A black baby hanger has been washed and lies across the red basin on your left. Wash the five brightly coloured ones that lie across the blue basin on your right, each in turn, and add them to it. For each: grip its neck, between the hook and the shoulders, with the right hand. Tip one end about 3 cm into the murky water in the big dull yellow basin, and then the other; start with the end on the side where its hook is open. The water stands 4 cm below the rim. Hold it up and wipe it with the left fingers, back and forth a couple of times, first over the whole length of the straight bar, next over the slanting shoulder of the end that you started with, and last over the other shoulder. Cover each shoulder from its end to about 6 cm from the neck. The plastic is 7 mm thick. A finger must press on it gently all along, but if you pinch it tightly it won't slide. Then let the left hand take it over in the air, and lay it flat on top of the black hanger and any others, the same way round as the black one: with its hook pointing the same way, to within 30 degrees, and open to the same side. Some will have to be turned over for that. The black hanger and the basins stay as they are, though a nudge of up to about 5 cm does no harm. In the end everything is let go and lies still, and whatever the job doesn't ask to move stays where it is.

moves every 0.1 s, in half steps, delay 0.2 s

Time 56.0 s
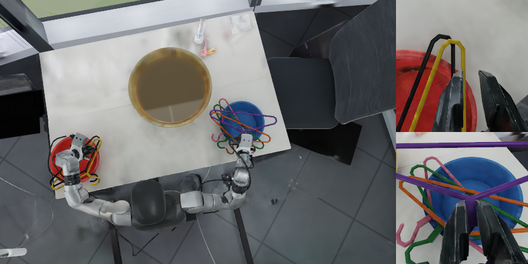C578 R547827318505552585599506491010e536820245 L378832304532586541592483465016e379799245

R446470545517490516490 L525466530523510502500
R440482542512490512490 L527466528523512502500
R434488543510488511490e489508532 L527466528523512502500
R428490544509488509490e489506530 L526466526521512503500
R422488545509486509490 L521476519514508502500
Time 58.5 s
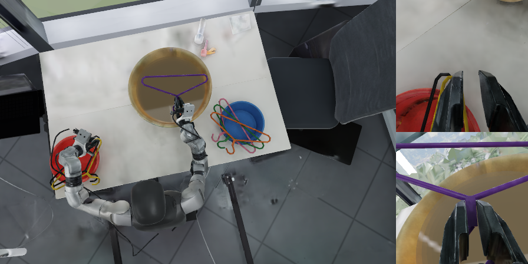C578 R473809353471514595587545520010e500830280 L384822311533576556588496453016e379800245

R488484498465510625490
R483482497481502582490
R487482496496498537490
R477478496505494505490
R468478493506492499490
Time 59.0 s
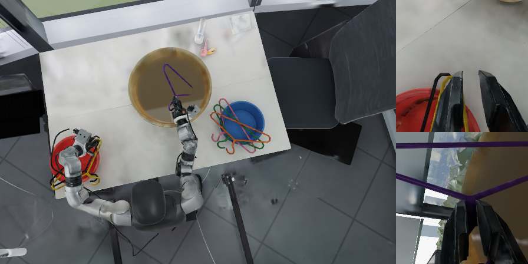C578 R472809354472514595534594497010e485832278 L384822311533576556588496453016e379800245

R468480493519486454490
R467478493532480410490
R473484494541480376490
R473494494540482372490
R468500493538480370490
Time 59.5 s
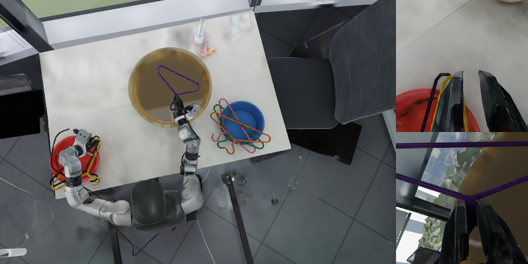C578 R473807354471512595560580508010e491831279 L384822311533576556588496453016e379800245

R479498495540484370490
R481500495540484370490
R481498495540484372490
R488496498543486374491
R488498498541486374491
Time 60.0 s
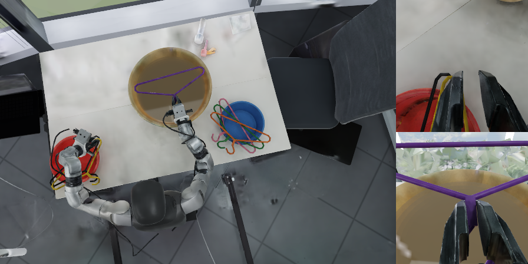C578 R472809354471513595595490530010e508823283 L384822311533576556588496453016e379800245

R492494499543486376491
R489494498543486376490
R494500499530490418490
R494498499516496461490
R496490501507500493490
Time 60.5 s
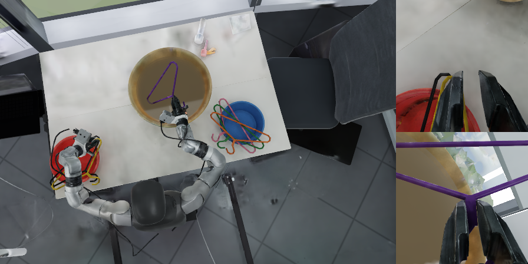C578 R472809354471513595541412525010e518808285 L384822311533576556588496453016e379800245

R498478502508500499490
R498476502495506545490
R499474504482510590490
R505474505467516625490
R511470508464518631490
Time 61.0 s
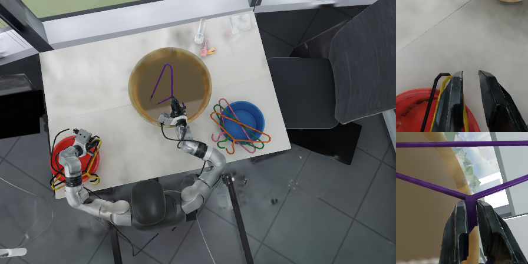C578 R470811353470514594543414527010e517809285 L384822311533576556588496453016e379800245

R511476504462516632490
R513482504462516630490
R515484504462516628490e413560487
R515486504462516628490e403546487
R491488493472496590490 L510482511511504502500
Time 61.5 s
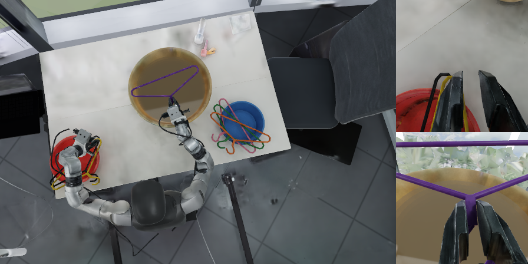C578 R468809353468513594595497532010e506825283 L384822311533576556588496453016e379800246

R469484485488476551490 L520462521519510507500
R446478476500462526490 L528448526528514508500
R426476469502454524490 L530444526532516507500
R425476463501454522490 L532440523533516507500
R425476459501452522490 L533440519532516507500
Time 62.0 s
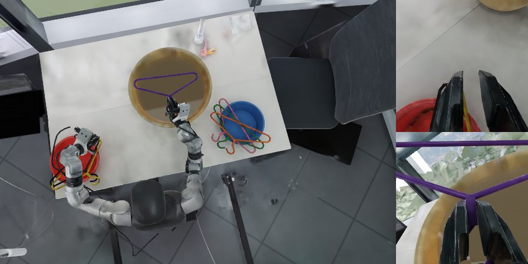C578 R465806351457509590580550534010e495830281 L387817314533571562586505449016e379800246

R426476457502452524490 L533440517532514509500
R428474455502452524490 L533440515532514509500
R431472450502454524490 L534438513534514509500
R435472446502454524490 L534440511533514507500
R436472443502452524490 L536440508533514507500
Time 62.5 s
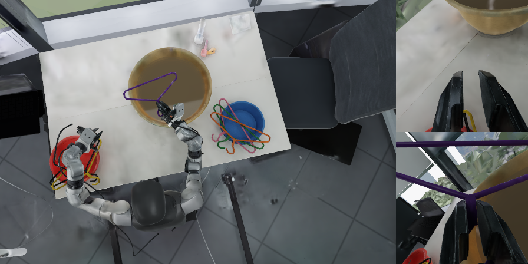C578 R453803345431499573557562554010e494829282 L394805318537557573579522443016e379800246

R438470441502452524490 L535442507532514507500
R440468439502452524490 L535444503532514507500
R441470434500452524490 L535442501533514507500
R445470434500452524490 L536440498536514508500
R446470430500452524490 L534444497533512507500
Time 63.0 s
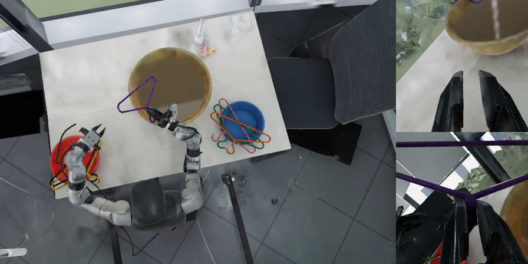C578 R444798336415486550527569567010e493829282 L401793319542541581572540443016e379801247

R450468429502452524490 L533444493532512507500
R452468427502452524490 L533446491532510507500
R456468430499454522490 L531450491532510507500
R461472435499460518490 L529454491529508505500
R469476444501466516490 L521464493523506504500
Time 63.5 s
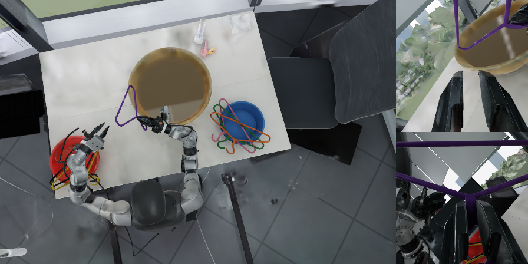C578 R436793324407470523495572570010e490828282 L408781317548523585564556448016e380803248

R477484459502476512490 L512480496512502502500
R480484463502478510490 L508484497511502502500
R482484464501480508490 L508484499511502502500
R482484464501480508490 L510484498512502502500
R482484464501480508490 L508486499511502502500
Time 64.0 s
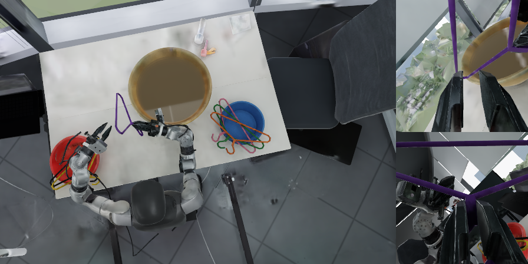C578 R432790318408462509477571567010e488828283 L412775316551513585561564453016e380804249

R482484464501480508490 L508486497511502502500
R483486466501480508490 L506488497509502503500
R484486466501482508490 L508488497509502503500
R487488472501486506490 L504492501
R488488476501488504490 L502496502
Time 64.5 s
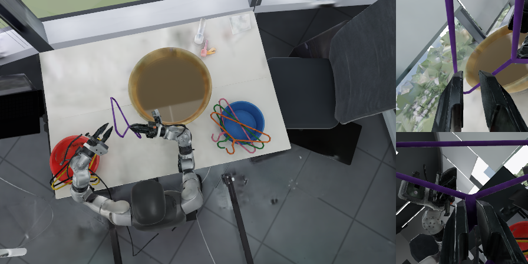C578 R431788314409458501469570564010e487827283 L414772315553507585559568457016e380804249

R491490479503490504490
R491492481503492504490
R491492481503492504490
R491494483502492502490
R494494487502494502490
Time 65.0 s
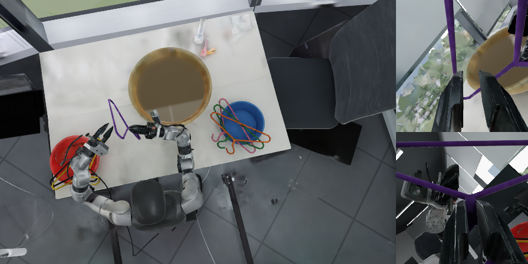C578 R430788313410456499465570563010e486827283 L415771314553506584559569458016e381804249

R496494490
R499496496
R499498496
hold
hold
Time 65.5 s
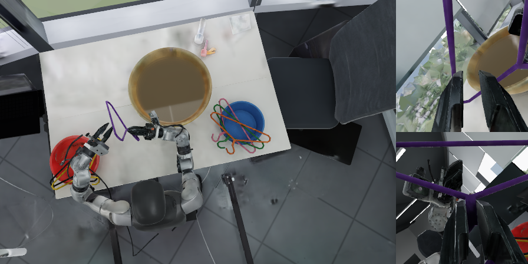C578 R429787311410456496463569562010e486827283 L415771315553506585559569458016e381804249

hold
hold
L513468478508506497500
L523436456513514494500
L533414438517518489500
L536414434515520490500
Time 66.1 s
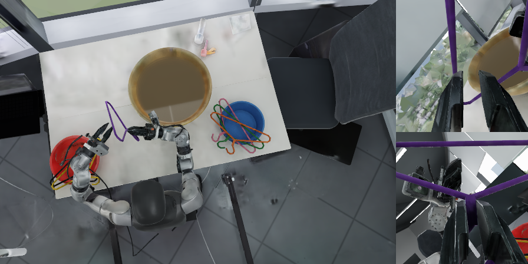C578 R429787311411456496463569562010e485827283 L416768313554503584559570459016e381803250

L536418434513520490500
L534420436513520492500
L528452469505514495500
L519484503497506496500
L514506522494502499500
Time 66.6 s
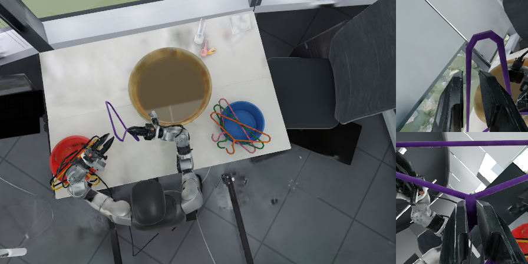C578 R429787311411456496463569562010e485827283 L424748299565487575557573462016e382795253

L514508522494500499500
L511504520
L509504521
L507504521
L507504519
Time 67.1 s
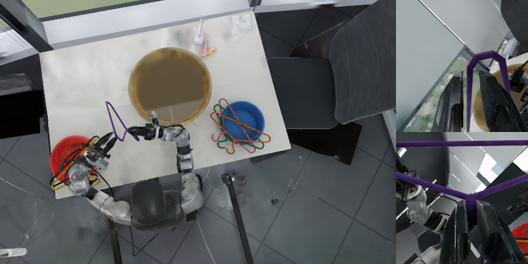C578 R429787311411456496463569562010e485827283 L427746300567487573557572461016e383793256

L504504514
L500506510
L499504506
L499504504
L499504504
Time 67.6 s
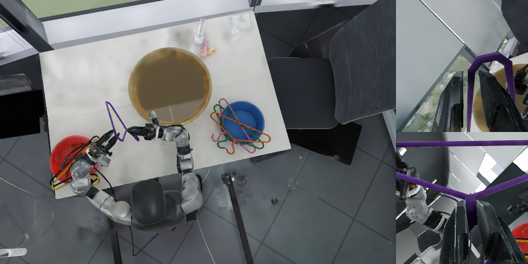C578 R429787311411456496463569562010e485827283 L429746303567487574557572460016e384792257

L499504504
L499504504
L499502504
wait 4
L495492507498500500500
L490484514494500501500
L481506531492496503500
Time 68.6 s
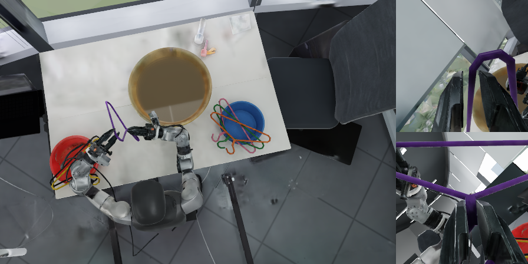C578 R429787311411456496463569562010e485827283 L428746303566488574558571460016e384792257

L469530545493490505500
R499500496 L458548557491484506500
R501496496 L458552557491482507500
R502496498 L462550553493482507500
R502496498 L460550555493482505500
